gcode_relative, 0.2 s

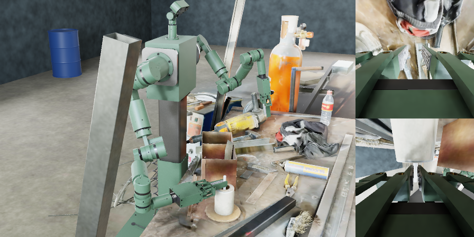R 455 -544 139, 67 74 0, -74 67 0, 8. L 536 220 191, 18 9 -98, 47 -88 0, 32. Base. Camera 719 -1844 892, -31 89 -34, 94 33 0

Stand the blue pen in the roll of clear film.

T1 G91 G1 X-0.5 Y-0.1 Z-7.7 A0.0 B0.2 C0.1 S6.4
T2 G91 G1 X0.0 Y0.0 Z0.0 A0.0 B0.0 C0.0 S31.9
